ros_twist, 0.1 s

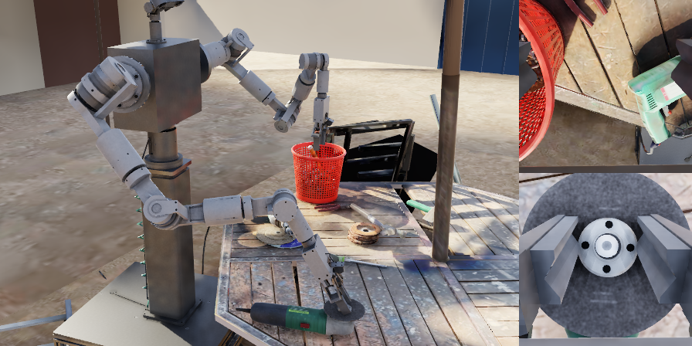R 679 -326 98, 50 9 -86, 18 -98 0, 36. L 398 460 287, -1 -3 -100, -2 -100 3, 74. Camera 901 -1614 948, -32 88 -34, 94 34 0

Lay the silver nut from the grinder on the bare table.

right_twist: {linear: {x: 0.001, y: 0.000, z: 0.029}, angular: {x: 0.00, y: 0.00, z: 0.00}}
right_gripper: {position: 0.031}
left_twist: {linear: {x: 0.000, y: 0.000, z: 0.000}, angular: {x: 0.00, y: 0.00, z: 0.00}}
left_gripper: {position: 0.074}
